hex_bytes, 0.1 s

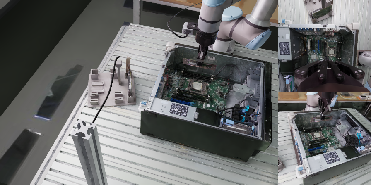R 253 769 811, 0 100 0, 29 0 96, 2. Camera 998, 1 76 65, 100 -1 0

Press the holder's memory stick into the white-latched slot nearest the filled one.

8137E397B7FF7E0800FF4
